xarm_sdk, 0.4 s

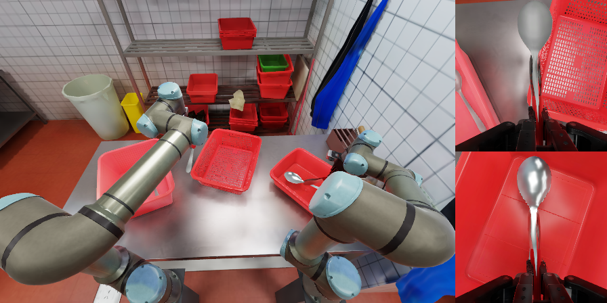R 431 -479 162, 7 12 -99, 87 -49 0, 9. L 530 232 343, 14 -2 -99, -8 -100 1, 9. Camera -94 53 986, 66 -1 -75, -3 -100 -1
right.set_servo_cartesian([430.6, -479.2, 161.6, 179.9, -7.8, 60.8])
right.set_gripper_position(86)
left.set_servo_cartesian([529.7, 232.3, 343.1, 179.7, -8.1, -4.8])
left.set_gripper_position(86)

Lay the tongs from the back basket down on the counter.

right.set_servo_cartesian([430.6, -479.4, 161.6, 179.9, -7.8, 60.8])
right.set_gripper_position(0)
left.set_servo_cartesian([562.3, 128.2, 289.5, 180.0, -8.1, -13.3])
left.set_gripper_position(0)
